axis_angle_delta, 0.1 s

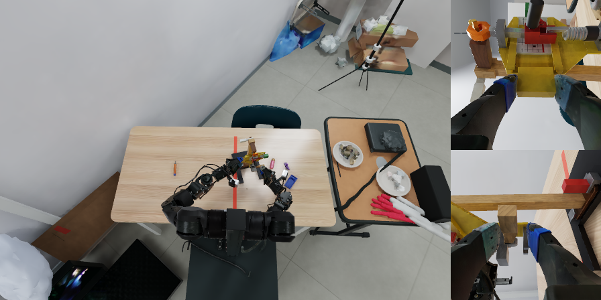R 356 -139 132, 82 56 -6, -4 -5 -100, 25. L 351 -30 225, 57 -82 0, -3 -2 -100, 34. Camera -160 24 1328, 46 2 -89, 4 -100 0

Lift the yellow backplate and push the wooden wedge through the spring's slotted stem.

right position: 0.0 -0.1 0.1; rotation: 0.07 -0.83 -0.55 0.4; gripper: 2.6
left position: 0.0 0.0 0.0; gripper: 0.0
